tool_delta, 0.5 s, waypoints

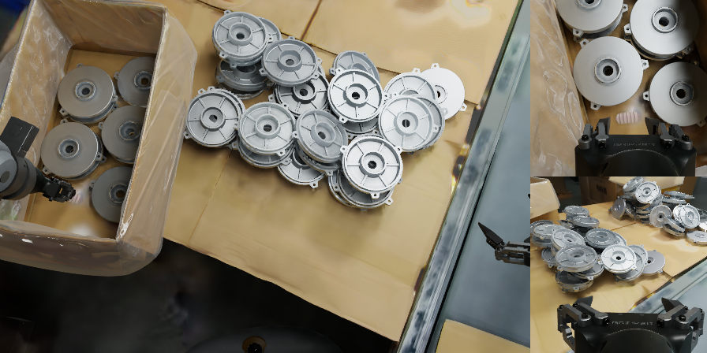R 412 972 222, -40 57 72, 88 0 48, 102. L -396 1080 289, 7 98 16, 91 0 -41, 53. Camera 1140, 0 96 28, 100 0 0

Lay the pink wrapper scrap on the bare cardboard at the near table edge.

L489503519501500490502
